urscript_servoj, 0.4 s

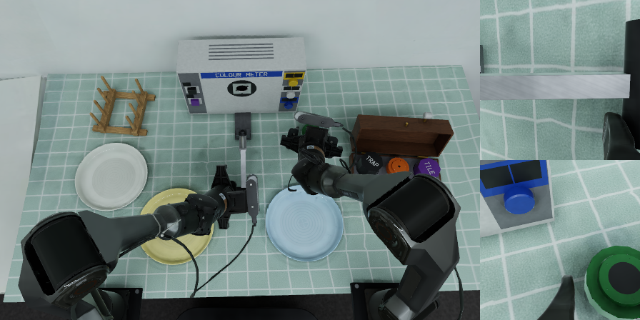R joints 35 111 -49 81 -36 -46, 405 -171 50, 74 -18 -64, -25 -97 -1, 67. L joints -53 102 -44 65 17 -23, 263 32 33, 48 -23 -85, -87 -1 -49, 18. Camera 3 -5 858, 38 2 -92, 0 -100 -2
servoj([0.6026, 1.9302, -0.8529, 1.4100, -0.6206, -0.8049]) # right
rq_move(85) # right
servoj([-0.9330, 1.7738, -0.7728, 1.1266, 0.2941, -0.3998]) # left
rq_move(210) # left

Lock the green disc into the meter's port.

servoj([0.5717, 1.9879, -0.8856, 1.3487, -0.6110, -0.7618]) # right
rq_move(83) # right
servoj([-0.9322, 1.7771, -0.7722, 1.1092, 0.2842, -0.3876]) # left
rq_move(255) # left
